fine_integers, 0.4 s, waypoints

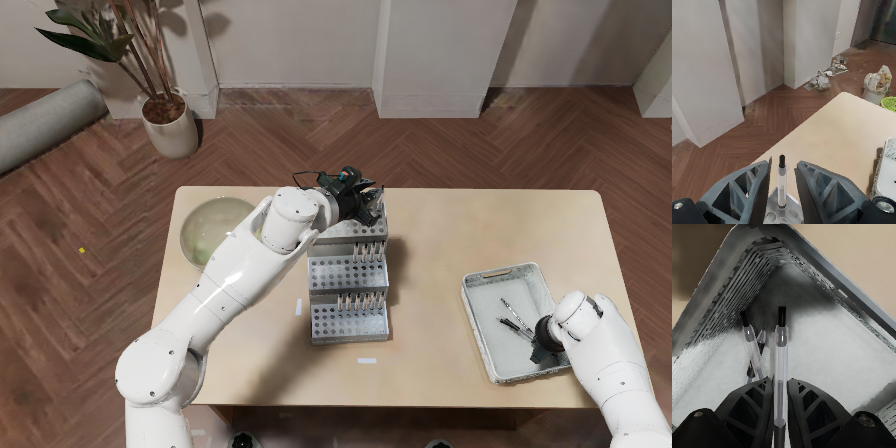R 494 -437 61, 16 3 -99, -79 60 -11, 8. L 689 -35 367, 63 -59 -50, -69 -73 -1, 16. Camera 68 8 1300, 50 2 -87, 6 -100 0
49449,-43673,6087,-13352,26709,-715,849,68907,-3476,36694,22690,-9059,13155,1623

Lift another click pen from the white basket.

50259,-42160,12291,-13162,26649,-1263,0,68733,-3292,37493,22630,-9071,13245,1586
